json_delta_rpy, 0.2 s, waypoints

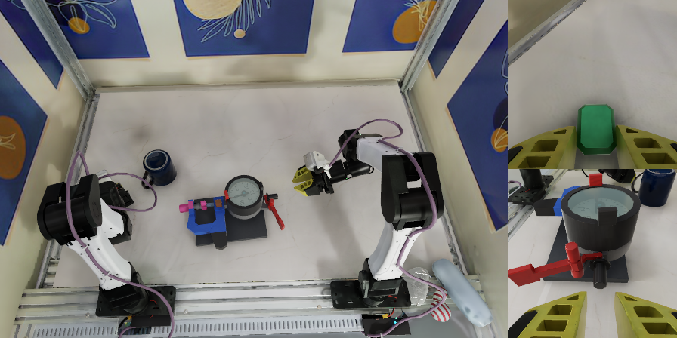R 275 -128 124, -13 93 -35, 99 13 -1, 17. L 332 438 13, 74 43 -51, 51 -86 1, 25. Camera -175 -7 977, 51 0 -86, -3 -100 -1

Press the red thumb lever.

{"right": {"position": {"x": -0.1, "y": 0.0, "z": 0.0}, "rotation": {"roll": -0.1, "pitch": 0.1, "yaw": 0.0}}, "left": {"position": {"x": 0.3, "y": -0.4, "z": 27.4}, "rotation": {"roll": -0.1, "pitch": -0.7, "yaw": 0.4}, "grip": 0.00}}
